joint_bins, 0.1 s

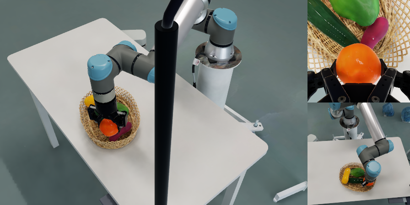R joints 138 -130 -69 -71 90 163, 599 465 81, 0 0 -100, -90 43 0, 74. Camera 572 1229 1012, -13 -67 -73, -98 18 0

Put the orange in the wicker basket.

128 128 128 128 128 128 101
